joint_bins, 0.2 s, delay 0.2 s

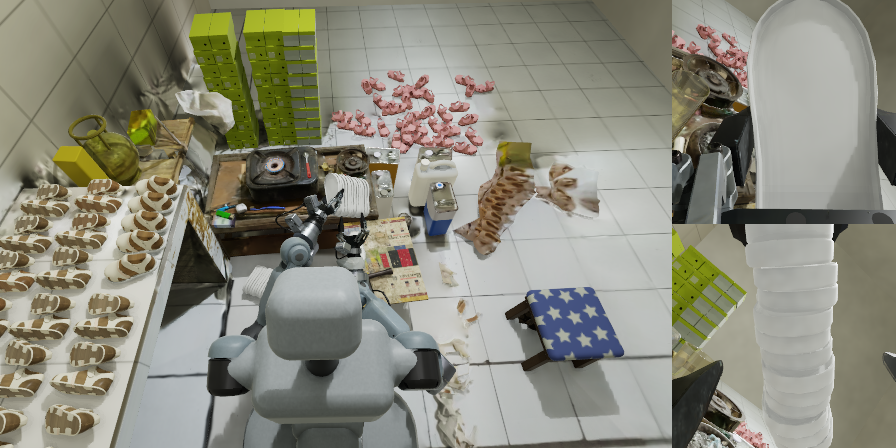R joints -57 71 -9 93 -32 -6 46, 572 -92 507, 90 3 44, -29 -71 64, 101. L joints 45 -84 -7 -111 -61 28 -30, 620 -38 584, 89 -45 -10, -29 -70 65, 62. Camera -166 -37 1580, 55 0 -84, -2 -100 -1

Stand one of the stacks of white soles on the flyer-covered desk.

132 129 129 127 130 127 124 255 128 128 128 128 128 128 128 53
